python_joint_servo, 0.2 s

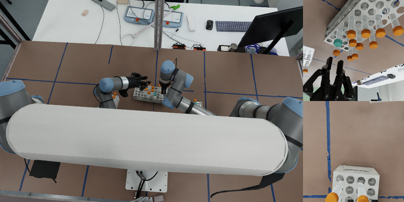R joints 37 -41 90 -97 114 154, 502 -67 155, 3 3 -100, -100 2 -3, 29. L joints -34 -119 -101 -148 -95 -204, 506 45 272, 47 -69 -55, 83 56 0, 36. Camera -151 -27 1394, 42 3 -91, 7 -100 0
right.servo_j([0.654, -0.720, 1.575, -1.697, 1.994, 2.684])
right.gripper.move(0.029)
left.servo_j([-0.602, -2.078, -1.760, -2.584, -1.655, -3.564])
left.gripper.move(0.036)

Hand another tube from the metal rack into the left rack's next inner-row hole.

right.servo_j([0.649, -0.707, 1.564, -1.703, 1.988, 2.676])
right.gripper.move(0.028)
